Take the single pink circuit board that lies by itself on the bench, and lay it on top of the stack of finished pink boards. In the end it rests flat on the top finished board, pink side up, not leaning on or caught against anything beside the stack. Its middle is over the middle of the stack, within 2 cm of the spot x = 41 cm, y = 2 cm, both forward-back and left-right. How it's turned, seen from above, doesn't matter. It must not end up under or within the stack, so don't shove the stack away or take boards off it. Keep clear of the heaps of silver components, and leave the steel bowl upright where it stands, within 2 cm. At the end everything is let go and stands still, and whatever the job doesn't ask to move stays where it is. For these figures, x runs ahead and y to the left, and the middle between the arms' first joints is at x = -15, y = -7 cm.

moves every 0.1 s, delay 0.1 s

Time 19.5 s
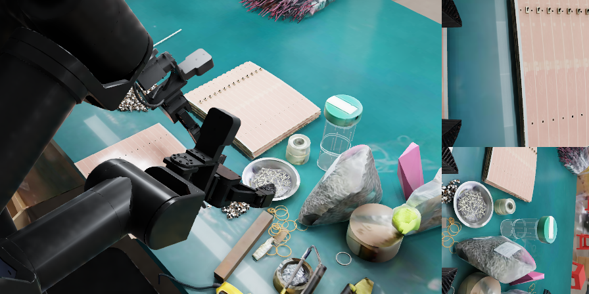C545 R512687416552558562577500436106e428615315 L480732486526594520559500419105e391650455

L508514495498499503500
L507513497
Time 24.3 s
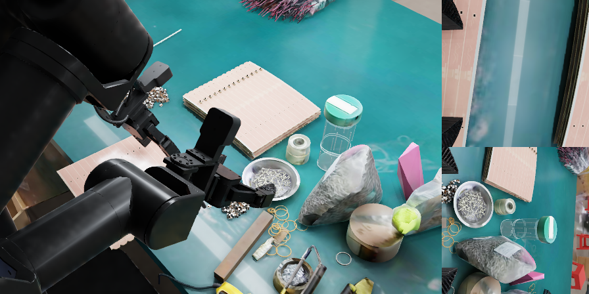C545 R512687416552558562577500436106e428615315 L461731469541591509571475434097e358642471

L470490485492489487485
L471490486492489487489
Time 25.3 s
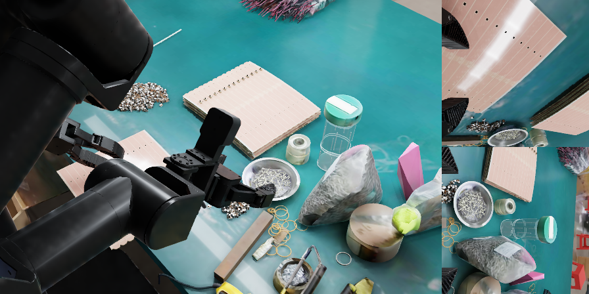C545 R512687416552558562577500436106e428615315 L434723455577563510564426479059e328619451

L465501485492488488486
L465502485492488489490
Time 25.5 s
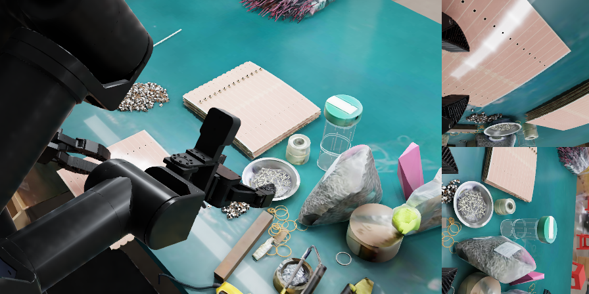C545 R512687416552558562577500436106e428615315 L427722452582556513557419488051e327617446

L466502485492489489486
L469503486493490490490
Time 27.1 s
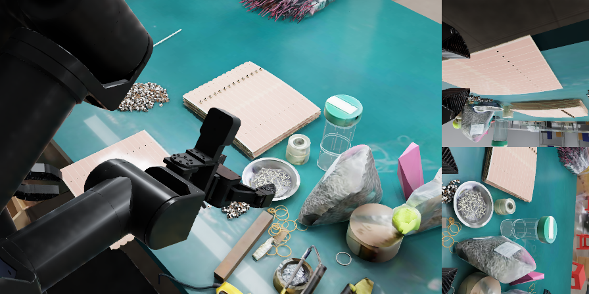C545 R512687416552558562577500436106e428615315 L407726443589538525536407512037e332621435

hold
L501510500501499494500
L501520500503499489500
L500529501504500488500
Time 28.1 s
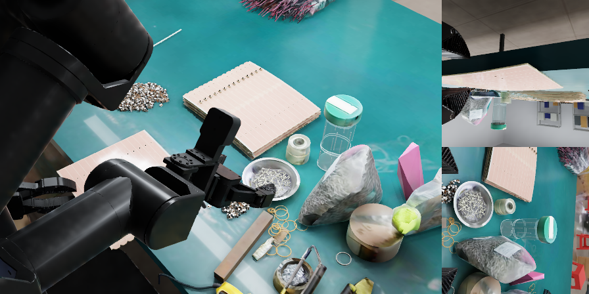C545 R512687416552558562577500436106e428615315 L417738446594518528516402508037e357641439

L511499503
L508500502
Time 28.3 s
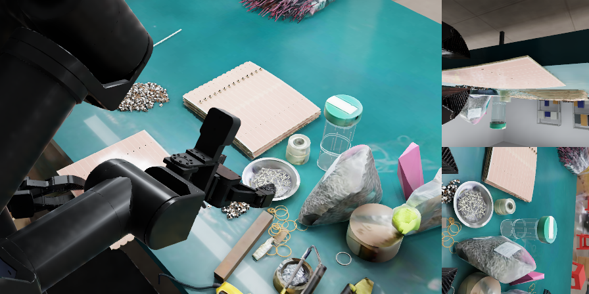C545 R512687416552558562577500436106e428615315 L419738446594518528516402508037e357641439

L507497502500500500463
L503494501500500500463
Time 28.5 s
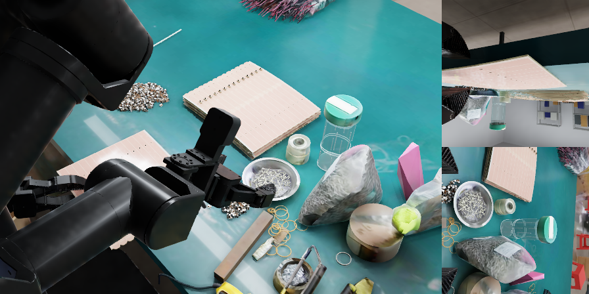C545 R512687416552558562577500436106e428615315 L421737447594517528516402508027e357641439

L500490499500500500473
L500486500500500500492e478490506
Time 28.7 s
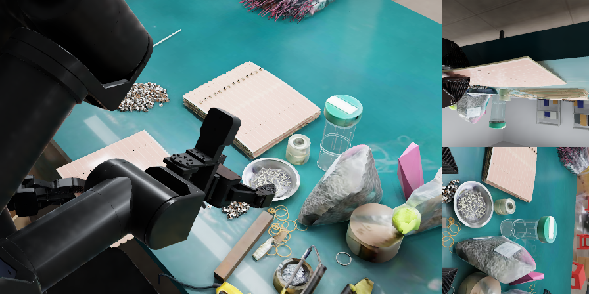C545 R512687416552558562577500436106e428615315 L421736447594517528515402508008e355640439

L501481500501500500493e474487507
L501478498501501499494
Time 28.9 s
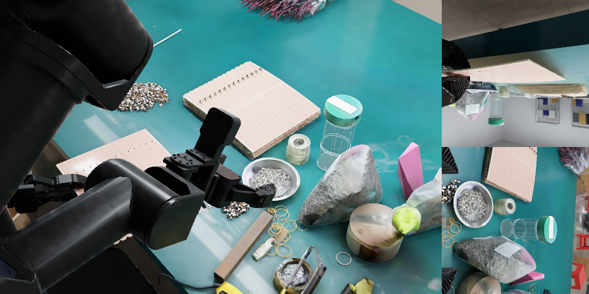C545 R512687416552558562577500436106e428615315 L422732448594516529515401507005e349637440

L502473497500501497496
L502469497501501496500
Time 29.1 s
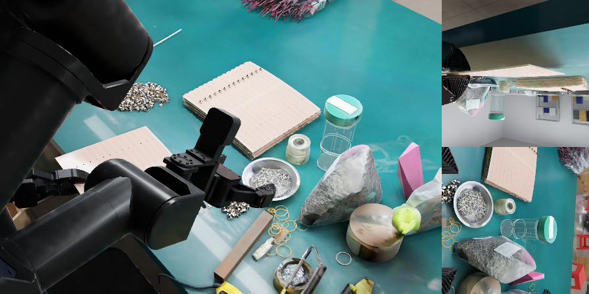C545 R512687416552558562577500436106e428615315 L422727448595515528513401507003e345634440

L503466498502501494500
L503467500502500494500
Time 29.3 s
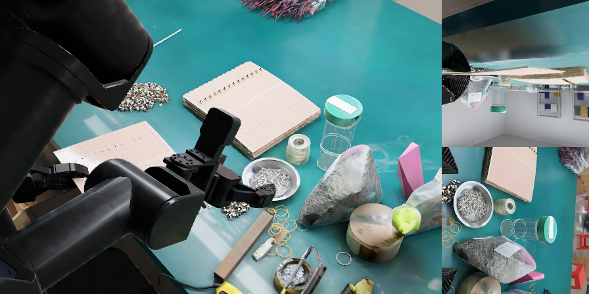C545 R512687416552558562577500436106e428615315 L423720447595511528510401506002e341631441

L502480501501500496498
L501492500
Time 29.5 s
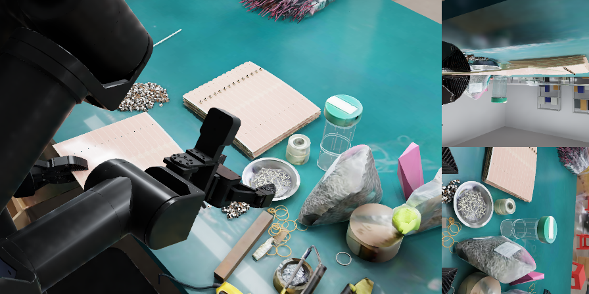C545 R512687416552558562577500436106e428615315 L423716448596508528507400505002e339630441

hold
hold
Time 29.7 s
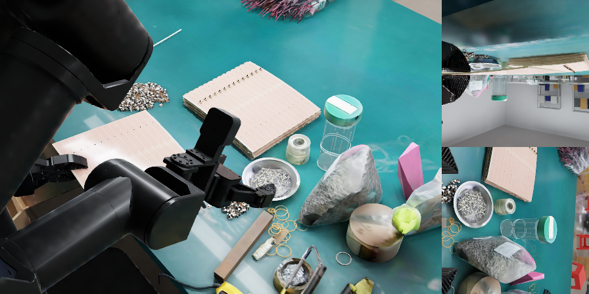C545 R512687416552558562577500436106e428615315 L423716448596508528507400505002e339629441

hold
hold
hold
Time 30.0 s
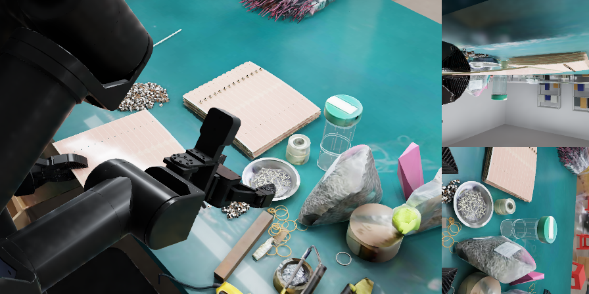C545 R512687416552558562577500436106e428615315 L423715448596507528506400505002e339629441

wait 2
L510500510
L520500520
L527499528500499500498
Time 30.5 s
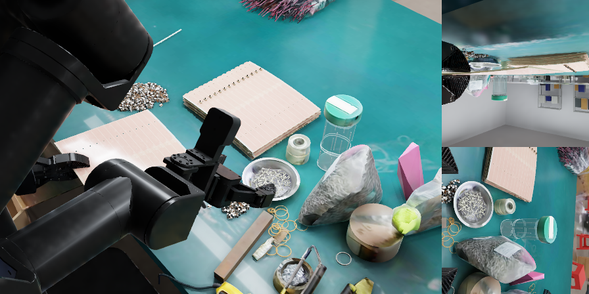C545 R512687416552558562577500436106e428615315 L425716449596508528507400505002e339630442

L528499528
L528499527500499499498
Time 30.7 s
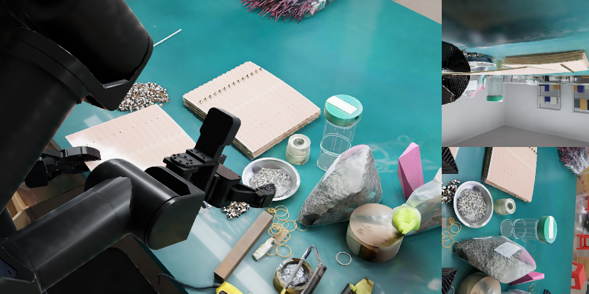C545 R512687416552558562577500436106e428615315 L432716456596509528507400506002e340631445

L520499520
L520499520
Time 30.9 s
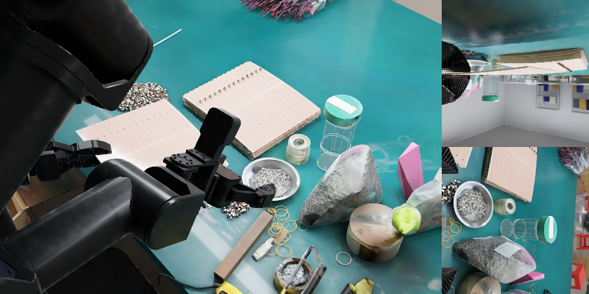C545 R512687416552558562577500436106e428615315 L436715460595507529506400506002e341632446

L523500523499499500498
L528498529
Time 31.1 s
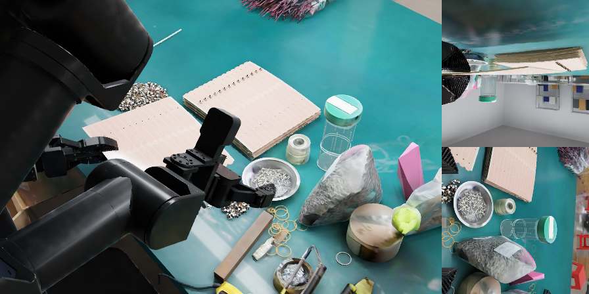C545 R512687416552558562577500436106e428615315 L440716464595508529507400507002e342634448

L520498520
L520499519500499500498
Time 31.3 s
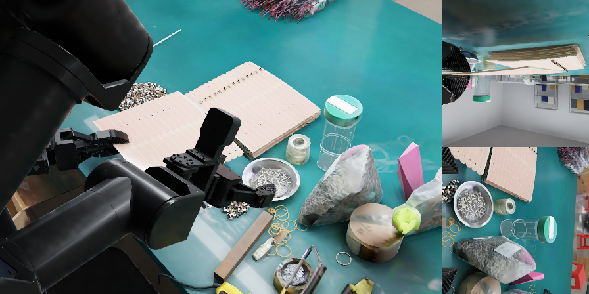C545 R512687416552558562577500436106e428615315 L445715469595508530506400506002e343635450

L524501522
L529498528
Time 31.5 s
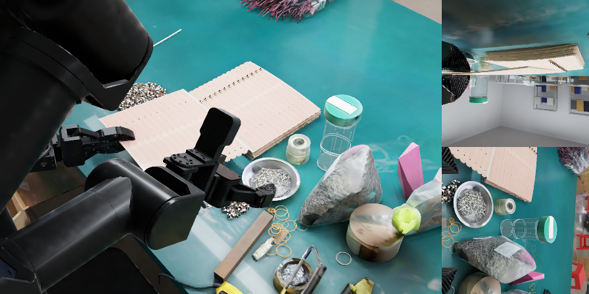C545 R512687416552558562577500436106e428615315 L448716471595509530507401507002e345636451

L521497521500499499498
L520498520e511507502
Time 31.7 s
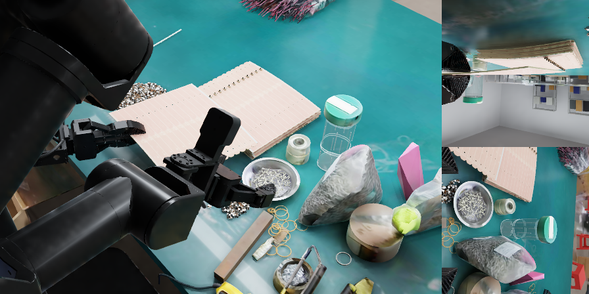C545 R512687416552558562577500436106e428615315 L454715477595508530506400507002e347638453

L524500522499499500498e514508503
L528499529
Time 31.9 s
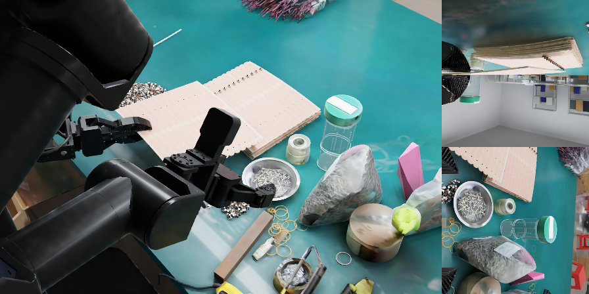C545 R512687416552558562577500436106e428615315 L458715480595509530507401508002e349639454

L519499520
L520501519
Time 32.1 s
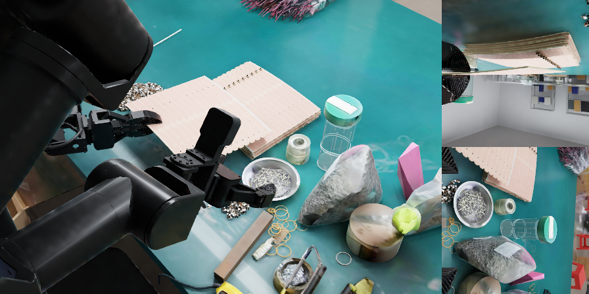C545 R512687416552558562577500436106e428615315 L462715484595508531506401508002e352641455

L524504521499499500498
L530502527
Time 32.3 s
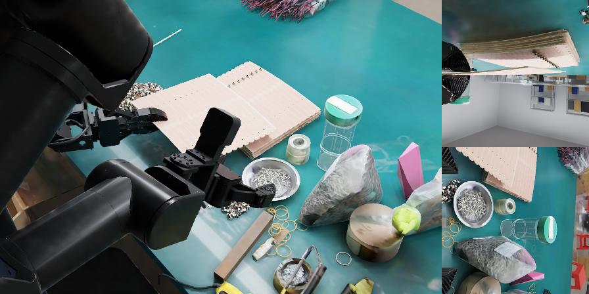C545 R512687416552558562577500436106e428615315 L467716489595509531506401509002e355643457

L520501519
L520502519
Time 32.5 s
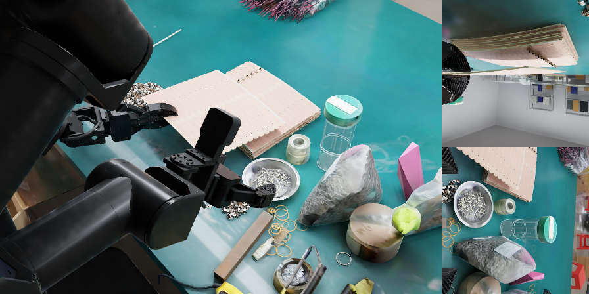C545 R512687416552558562577500436106e428615315 L472716493595508531505400508002e359644459

L524505522
L530503527500499500498
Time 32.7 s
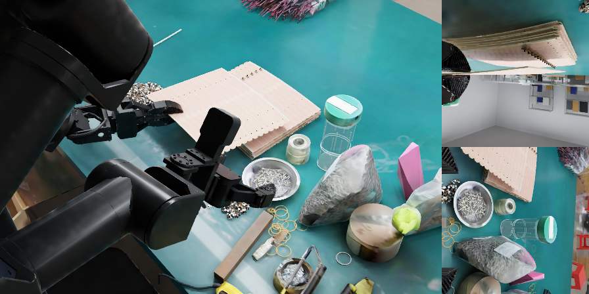C545 R512687416552558562577500436106e428615315 L476717497595509531506401509002e363646461

L521502518
L521503517
